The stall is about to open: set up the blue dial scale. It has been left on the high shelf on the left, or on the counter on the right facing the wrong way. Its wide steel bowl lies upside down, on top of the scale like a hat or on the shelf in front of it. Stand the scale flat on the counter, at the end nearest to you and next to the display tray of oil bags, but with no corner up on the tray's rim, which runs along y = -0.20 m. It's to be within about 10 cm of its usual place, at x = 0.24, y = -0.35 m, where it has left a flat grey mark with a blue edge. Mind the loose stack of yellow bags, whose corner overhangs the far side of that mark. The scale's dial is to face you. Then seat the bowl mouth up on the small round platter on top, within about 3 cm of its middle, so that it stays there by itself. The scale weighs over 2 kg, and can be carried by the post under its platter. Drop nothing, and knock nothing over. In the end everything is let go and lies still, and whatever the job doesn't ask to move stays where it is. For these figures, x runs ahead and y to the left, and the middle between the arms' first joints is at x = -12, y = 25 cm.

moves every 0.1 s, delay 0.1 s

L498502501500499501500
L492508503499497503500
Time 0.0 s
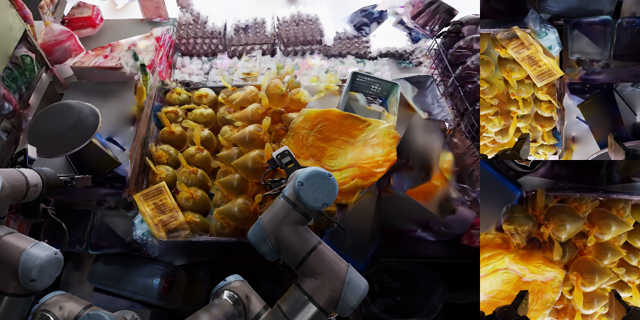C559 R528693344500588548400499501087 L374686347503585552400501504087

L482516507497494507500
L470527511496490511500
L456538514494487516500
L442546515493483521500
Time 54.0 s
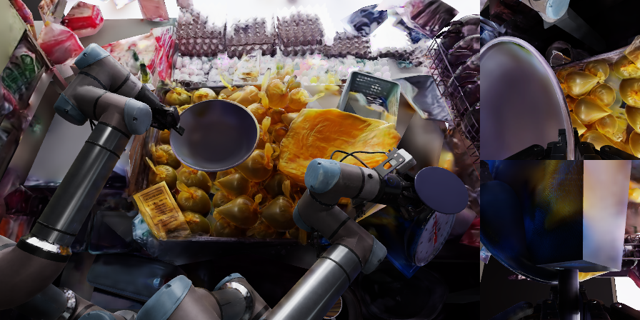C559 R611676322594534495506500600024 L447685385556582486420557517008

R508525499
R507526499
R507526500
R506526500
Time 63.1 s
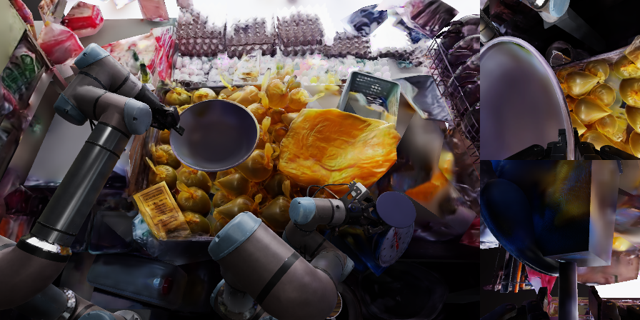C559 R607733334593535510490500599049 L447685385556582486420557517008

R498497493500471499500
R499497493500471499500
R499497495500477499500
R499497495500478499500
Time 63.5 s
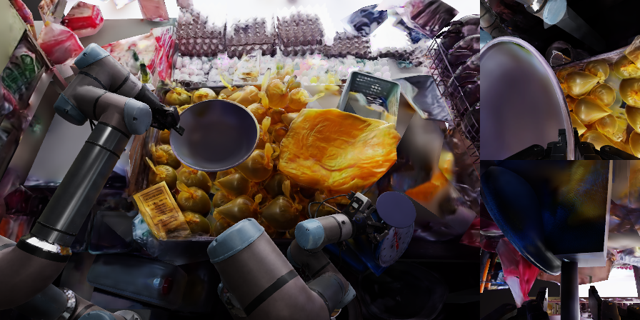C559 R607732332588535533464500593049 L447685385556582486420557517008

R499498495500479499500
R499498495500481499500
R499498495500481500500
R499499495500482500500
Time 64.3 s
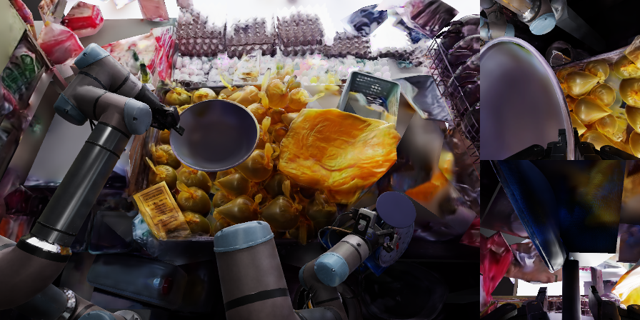C559 R607732330574535558438500578049 L447685385556582486420557517008

R499499496500486500500
R499500496500486500500
R499500496500488500500
R499500496500488500500
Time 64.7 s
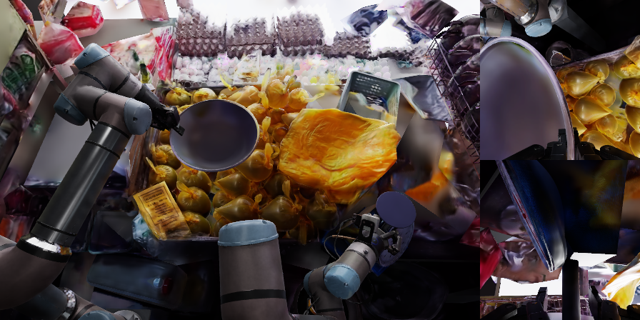C559 R607732329567535565430500572049 L447685385556582486420557517008

R499499496500488500500
R500499497500488500500
R500499497500487499500
R500498497501488499500
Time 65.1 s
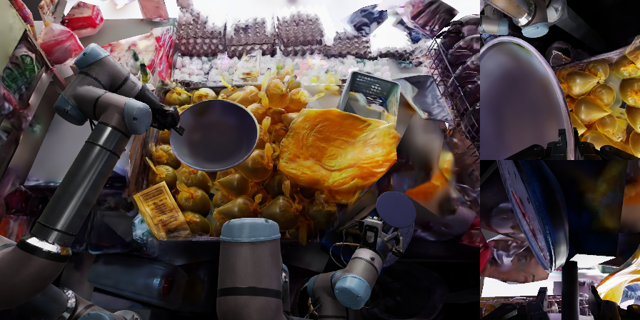C559 R607732329560535572423500564049 L447685385556582486420557517008

R500498497501491499500
R500499498501494500500
R500499498
hold
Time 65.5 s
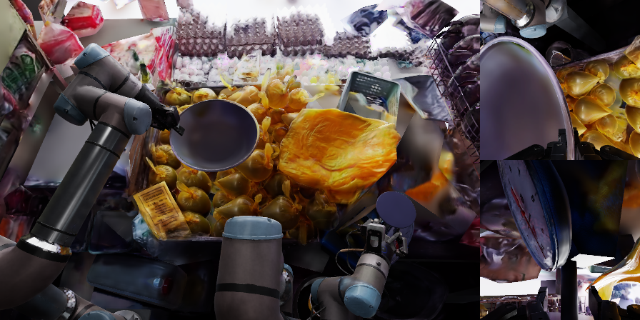C559 R607732328554534577418500558049 L447685385556582486420557517008

hold
hold
hold
hold
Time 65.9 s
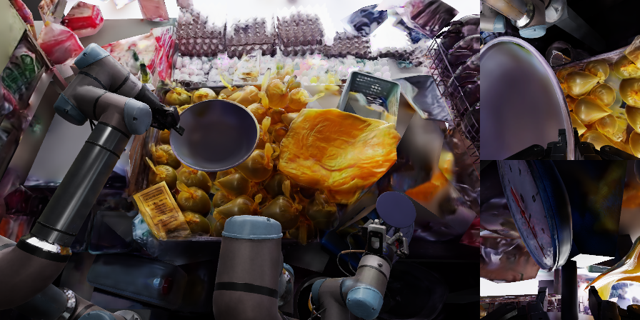C559 R607731328553534578418499557049 L447685385556582486420557517008

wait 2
R502501504
R504503507
R505504510
R506505511
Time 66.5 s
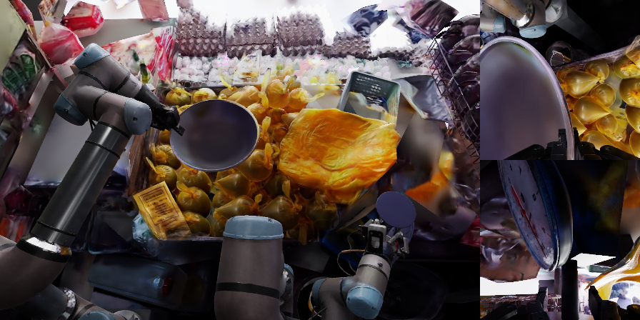C559 R608732328553534577418500557049 L447685385556582486420557517008

R506505511
R505505510
R505505510
R505505509
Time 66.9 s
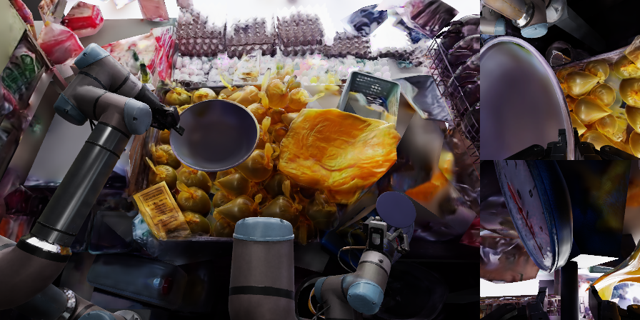C559 R609733331553534577418500557049 L447685385556582486420557517008

R504504508
R504504507
R503503507
R503503506
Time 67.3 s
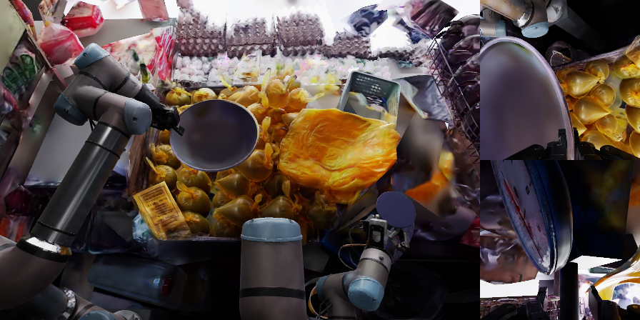C559 R610733333553534577418500557049 L447685385556582486420557517008

R503503506
R502503505
R502503504
R502503504
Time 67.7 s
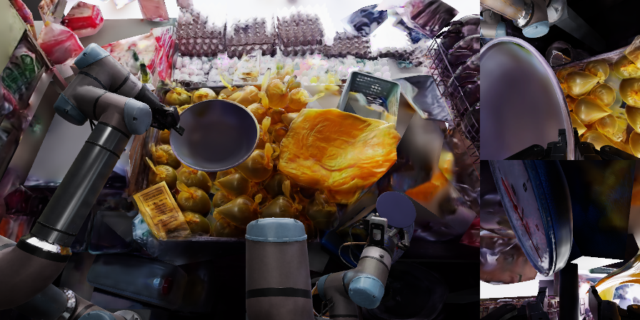C559 R611734334553534577418500557049 L447685385556582486420557517008

R502503504
R502502504
R502502504
R501502504
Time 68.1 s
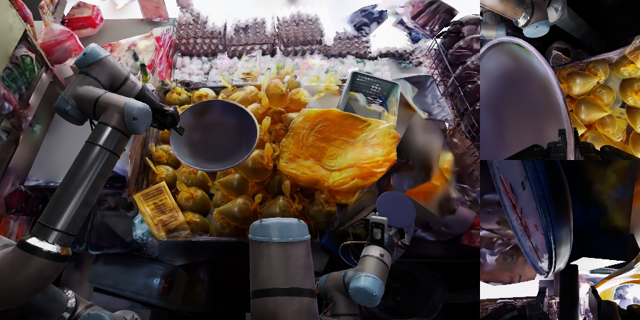C559 R611734335553534577418500557049 L447685385556582486420557517008

R501502504
R501502504
R502503504
R502502504
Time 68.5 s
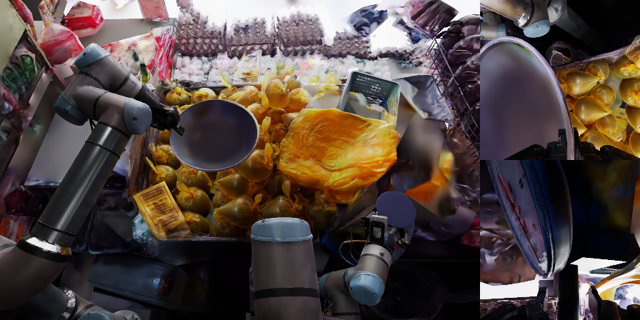C559 R612735336553534577418500557049 L447685385556582486420557517008

R501502503500500500460
R501502502500500500460
R500501501500500500460
hold
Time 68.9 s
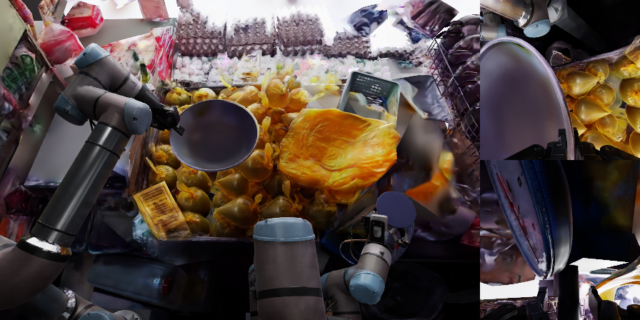C559 R612735336554534577418500557039 L447685385556582486420557517008

R500501501500500500461
R500501501500500500476
R500501500500500500476
R500501500500500500476
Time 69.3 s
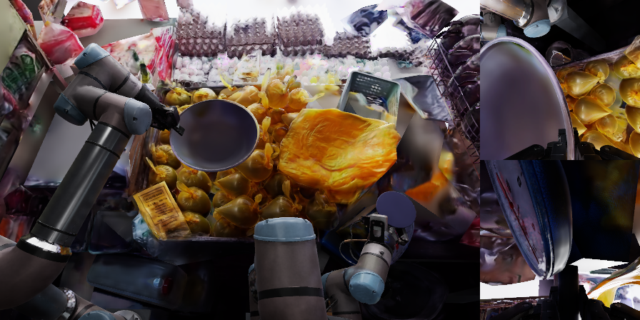C559 R612735336554534577418500557024 L447685385556582486420557517008

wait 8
R500495499500504500490
R501489498500507500490
R502486498500509500490
R502487498500516500490
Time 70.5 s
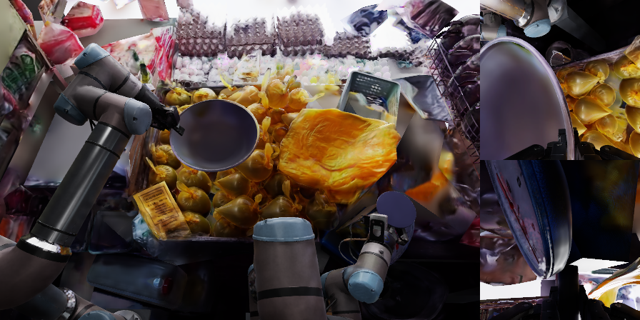C559 R612734336556535575420499560024 L447685385556582486420557517008

R501488500500521499490
R502491500500526499490
R501493500500529498490
R501493499500531498490
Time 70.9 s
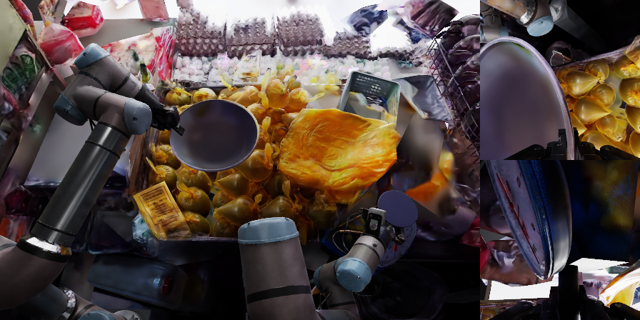C559 R613733336568536564432499573024 L447685385556582486420557517008

R501494499500532498490
R501494499501532498490
R501494499501533498490
R500494499501533498490
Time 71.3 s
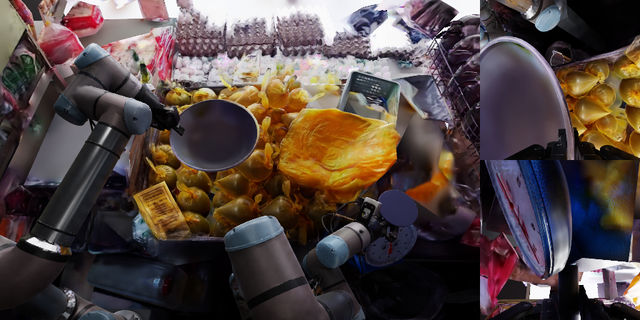C559 R613733336581536546451500587024 L447685385556582486420557517008

R500494499501533498490
R499495499500533498490
R499496499500533498490
R499497499500529498490
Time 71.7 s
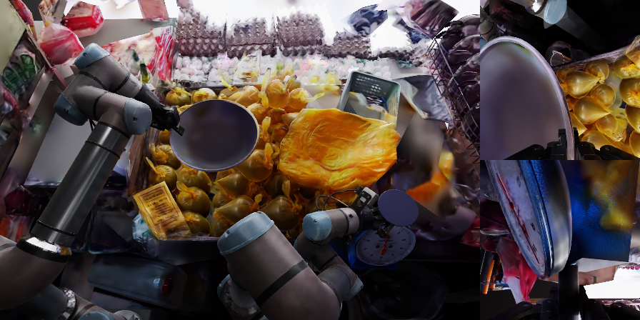C559 R614733335591536522476500597024 L447685385556582486420557517008

R499498500500525499490
R499499500500521499490
R499499500500515499490
R500499500500510499490
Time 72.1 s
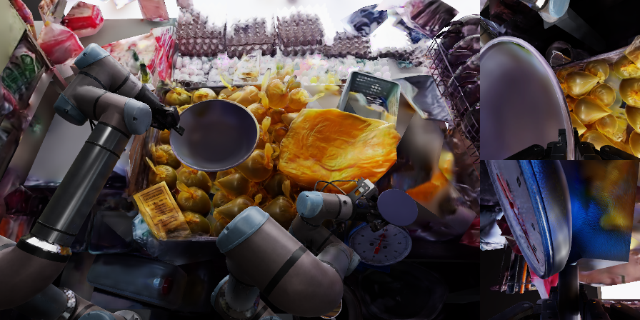C559 R613733335594535500500500600024 L447685385556582486420557517008

R500500500500506499490
R500500500500503499490
R500501500
R500501500501502499490
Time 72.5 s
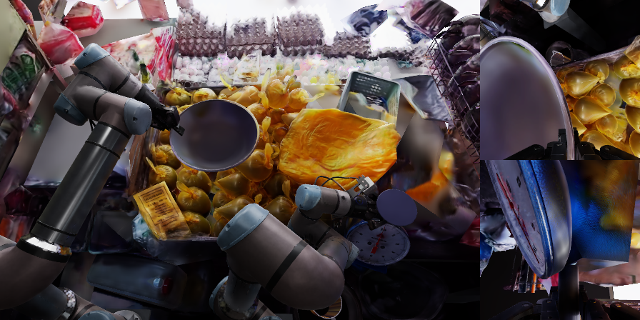C559 R613734335594535495505501600024 L447685385556582486420557517008

R501501500
R501501500
R501501500
R501502500
